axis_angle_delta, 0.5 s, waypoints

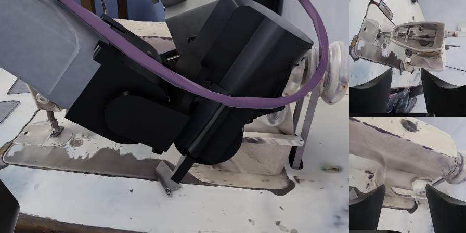R 223 -443 182, 99 -4 -17, 3 -92 39, 68. L 218 -25 187, 82 -41 -39, 24 -38 89, 48. Camera -191 -429 421, 82 12 -57, 14 -99 1

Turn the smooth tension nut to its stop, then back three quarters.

right position: -1.0 -6.2 -5.2; rotation: -0.54 -0.82 0.20 11.5; gripper: 6.4
left position: 0.6 -10.2 -5.7; rotation: -0.79 -0.24 0.57 37.4; gripper: 3.9
